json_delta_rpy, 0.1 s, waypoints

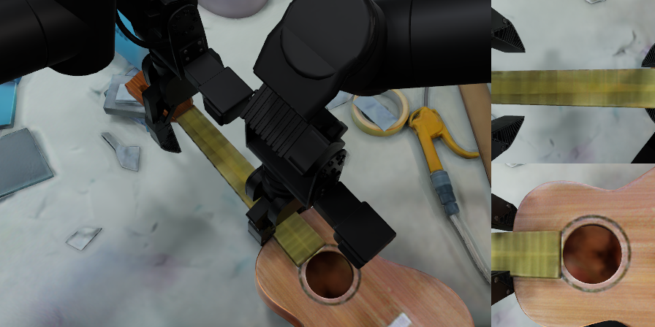R 338 -18 124, -2 -2 -100, -59 81 0, 45. L 485 84 131, -12 -8 -99, -58 81 0, 79. Camera 133 39 781, 42 -3 -91, -6 -100 0

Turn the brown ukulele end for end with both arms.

{"right": {"position": {"x": 0.1, "y": 0.5, "z": 0.3}, "rotation": {"roll": 0.1, "pitch": 0.0, "yaw": -0.2}, "grip": 0.00}, "left": {"position": {"x": -0.2, "y": -1.1, "z": 21.2}, "rotation": {"roll": 0.2, "pitch": -0.2, "yaw": 0.8}}}
